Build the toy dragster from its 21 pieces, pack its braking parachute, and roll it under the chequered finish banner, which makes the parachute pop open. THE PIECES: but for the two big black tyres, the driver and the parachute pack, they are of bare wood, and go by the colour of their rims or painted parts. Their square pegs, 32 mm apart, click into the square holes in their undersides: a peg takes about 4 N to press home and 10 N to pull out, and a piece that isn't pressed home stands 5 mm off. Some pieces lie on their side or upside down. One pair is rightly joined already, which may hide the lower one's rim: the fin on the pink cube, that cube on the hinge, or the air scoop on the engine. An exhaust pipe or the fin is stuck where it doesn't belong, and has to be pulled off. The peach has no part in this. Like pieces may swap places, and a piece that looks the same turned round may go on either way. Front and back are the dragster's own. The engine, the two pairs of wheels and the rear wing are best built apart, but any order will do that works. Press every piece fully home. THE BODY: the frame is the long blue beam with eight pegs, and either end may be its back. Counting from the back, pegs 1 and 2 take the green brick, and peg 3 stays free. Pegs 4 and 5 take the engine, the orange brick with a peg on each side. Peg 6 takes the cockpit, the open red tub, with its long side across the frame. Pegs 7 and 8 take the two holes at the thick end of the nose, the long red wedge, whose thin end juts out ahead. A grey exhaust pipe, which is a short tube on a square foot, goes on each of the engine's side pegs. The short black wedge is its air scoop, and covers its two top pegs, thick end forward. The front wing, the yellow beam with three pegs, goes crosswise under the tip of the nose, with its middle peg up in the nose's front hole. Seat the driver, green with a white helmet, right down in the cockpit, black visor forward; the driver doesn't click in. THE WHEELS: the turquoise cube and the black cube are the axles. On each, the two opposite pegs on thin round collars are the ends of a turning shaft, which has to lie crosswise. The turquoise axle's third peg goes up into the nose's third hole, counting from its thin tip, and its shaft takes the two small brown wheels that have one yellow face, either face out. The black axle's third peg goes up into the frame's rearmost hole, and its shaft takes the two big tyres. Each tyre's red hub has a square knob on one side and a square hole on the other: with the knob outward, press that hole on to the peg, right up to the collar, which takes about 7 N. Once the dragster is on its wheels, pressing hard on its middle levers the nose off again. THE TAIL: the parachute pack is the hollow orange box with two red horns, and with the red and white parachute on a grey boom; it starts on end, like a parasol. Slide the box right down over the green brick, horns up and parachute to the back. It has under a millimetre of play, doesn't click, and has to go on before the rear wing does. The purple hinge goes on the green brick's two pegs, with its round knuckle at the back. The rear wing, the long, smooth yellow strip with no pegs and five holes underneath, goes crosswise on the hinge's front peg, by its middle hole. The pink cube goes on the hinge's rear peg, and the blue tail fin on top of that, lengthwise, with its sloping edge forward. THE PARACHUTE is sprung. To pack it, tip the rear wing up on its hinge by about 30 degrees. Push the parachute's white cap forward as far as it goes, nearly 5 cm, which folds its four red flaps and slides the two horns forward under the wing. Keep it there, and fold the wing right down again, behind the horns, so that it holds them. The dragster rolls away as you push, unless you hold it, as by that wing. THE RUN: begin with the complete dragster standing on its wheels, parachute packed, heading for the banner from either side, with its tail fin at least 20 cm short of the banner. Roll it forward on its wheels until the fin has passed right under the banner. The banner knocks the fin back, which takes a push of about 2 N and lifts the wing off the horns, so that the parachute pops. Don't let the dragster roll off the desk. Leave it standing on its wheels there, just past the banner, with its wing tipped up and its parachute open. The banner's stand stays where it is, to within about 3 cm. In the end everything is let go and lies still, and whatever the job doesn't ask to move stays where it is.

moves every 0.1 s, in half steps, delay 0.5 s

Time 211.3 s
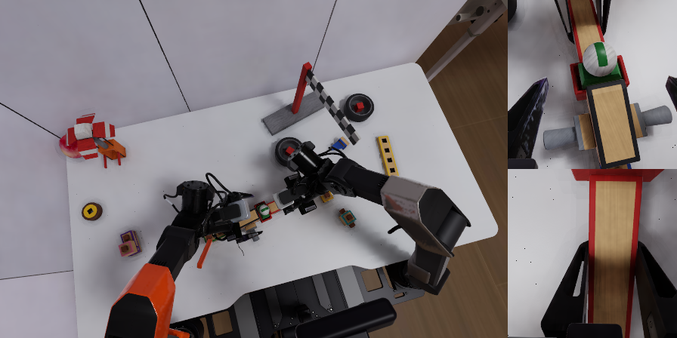C574 R517698277449584479457496590031 L500684269580556520525499403092

R510528497488500495490
R510528497493498498490
R509526495498498499490
R509526493500500494490
R508526492499502490490
